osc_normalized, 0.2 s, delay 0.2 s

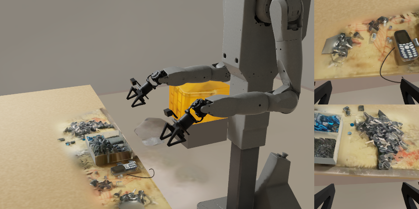R 596 -288 175, 78 -7 -63, 3 -99 15, 89. L 595 278 186, 79 7 -60, -2 -99 -14, 89. Base. Head 0 57. Camera 1104 1614 874, -31 -89 -34, -94 33 0

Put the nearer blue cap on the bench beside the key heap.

[0.000, 0.000, 0.000, 0.000, 0.000, 0.000, -0.99, 0.000, 0.000, 0.000, 0.000, 0.000, 0.000, -0.98, 0.049, 0.032, 0.000, 0.000, 0.000]
